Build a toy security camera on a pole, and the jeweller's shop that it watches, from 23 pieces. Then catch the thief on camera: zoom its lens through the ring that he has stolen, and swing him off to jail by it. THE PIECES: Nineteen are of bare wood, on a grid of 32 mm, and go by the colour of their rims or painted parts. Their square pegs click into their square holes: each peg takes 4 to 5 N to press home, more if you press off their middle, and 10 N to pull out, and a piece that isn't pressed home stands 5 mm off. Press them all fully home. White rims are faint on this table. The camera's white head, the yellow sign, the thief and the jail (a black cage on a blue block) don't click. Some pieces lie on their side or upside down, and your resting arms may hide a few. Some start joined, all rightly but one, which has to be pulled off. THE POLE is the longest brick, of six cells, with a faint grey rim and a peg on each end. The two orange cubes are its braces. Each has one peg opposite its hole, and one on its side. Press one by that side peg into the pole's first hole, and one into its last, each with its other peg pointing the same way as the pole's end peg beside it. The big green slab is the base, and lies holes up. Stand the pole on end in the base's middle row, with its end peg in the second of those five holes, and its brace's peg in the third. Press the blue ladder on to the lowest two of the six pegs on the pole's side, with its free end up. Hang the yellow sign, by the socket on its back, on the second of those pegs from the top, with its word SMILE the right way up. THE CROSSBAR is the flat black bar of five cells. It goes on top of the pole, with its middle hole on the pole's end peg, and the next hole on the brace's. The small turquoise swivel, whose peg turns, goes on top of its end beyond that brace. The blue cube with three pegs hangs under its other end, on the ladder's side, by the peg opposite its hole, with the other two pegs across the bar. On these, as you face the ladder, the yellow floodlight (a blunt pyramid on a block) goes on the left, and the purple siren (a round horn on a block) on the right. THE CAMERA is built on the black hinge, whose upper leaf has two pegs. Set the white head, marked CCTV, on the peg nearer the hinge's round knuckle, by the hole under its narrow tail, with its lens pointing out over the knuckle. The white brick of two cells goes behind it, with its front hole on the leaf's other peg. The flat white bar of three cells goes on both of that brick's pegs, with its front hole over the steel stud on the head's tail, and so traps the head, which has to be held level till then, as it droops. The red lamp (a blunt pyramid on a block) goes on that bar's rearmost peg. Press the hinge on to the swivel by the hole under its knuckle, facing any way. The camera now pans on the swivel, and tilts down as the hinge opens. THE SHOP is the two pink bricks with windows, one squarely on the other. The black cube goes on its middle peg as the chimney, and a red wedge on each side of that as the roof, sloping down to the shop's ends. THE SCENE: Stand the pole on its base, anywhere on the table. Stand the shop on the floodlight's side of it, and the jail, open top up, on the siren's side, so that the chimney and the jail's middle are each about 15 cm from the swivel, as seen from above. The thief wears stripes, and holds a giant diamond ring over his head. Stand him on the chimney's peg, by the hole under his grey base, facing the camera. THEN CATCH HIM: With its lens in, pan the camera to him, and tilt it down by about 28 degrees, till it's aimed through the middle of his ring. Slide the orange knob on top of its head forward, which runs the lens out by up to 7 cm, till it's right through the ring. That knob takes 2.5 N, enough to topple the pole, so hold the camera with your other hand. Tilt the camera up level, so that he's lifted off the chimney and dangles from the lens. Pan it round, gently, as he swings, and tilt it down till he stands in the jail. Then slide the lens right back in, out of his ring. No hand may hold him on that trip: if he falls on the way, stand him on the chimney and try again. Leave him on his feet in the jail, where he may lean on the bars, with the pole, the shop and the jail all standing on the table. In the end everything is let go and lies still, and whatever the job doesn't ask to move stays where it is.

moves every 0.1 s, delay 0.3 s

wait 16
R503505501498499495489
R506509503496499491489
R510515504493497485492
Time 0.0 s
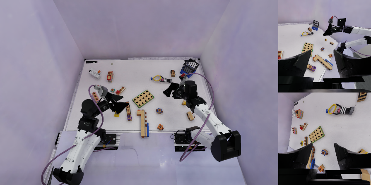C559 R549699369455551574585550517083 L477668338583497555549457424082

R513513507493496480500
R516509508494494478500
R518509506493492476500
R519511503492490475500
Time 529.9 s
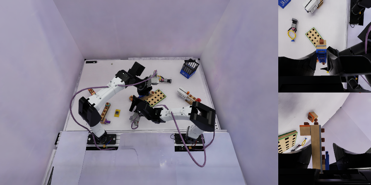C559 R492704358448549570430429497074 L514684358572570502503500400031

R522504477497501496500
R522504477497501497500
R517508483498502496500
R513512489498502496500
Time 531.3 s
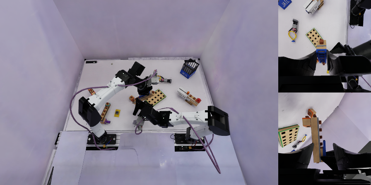C559 R498696348445547569432427495074 L514684358572569502503500400031

R511525497497502493500
R511525497497502493500
R511524497497502493500
R509522498497502493500
R506516498498502495500
R504512499499501496500
R503511499499501496500
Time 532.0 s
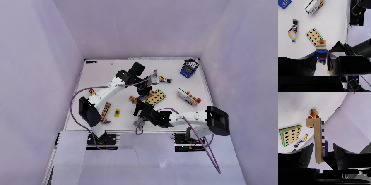C559 R499698348447549569430429497074 L514684358572569502502500400031

R503511499499501496500
R503511499499501496500
R503511499499501496500
R503511498499501496500
R503511499499501496500
R502510499499500497500
R502510499499500497500
R502510499499500497500
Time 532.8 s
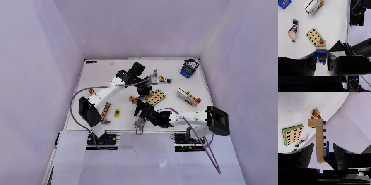C559 R500699348448550569429429498074 L514684358572569502502500400031

R511505494497501499500 L495497504503502504490
R521499488494501500500 L491494509506503507490
R533495482491502502500 L486491513509506511490
R540489479489502504500 L480490517511507514490
R537494481489502504500 L478493515510506515490
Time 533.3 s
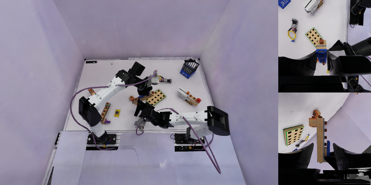C559 R500700348448551569429430498074 L514684358572570501502500400031

R538504479487501502500 L473503515510506517490
R540513478486501499500 L469511514509507518490
R539516477486500499500 L468513515509507518490
R541516477485501499500 L468513516509508518490
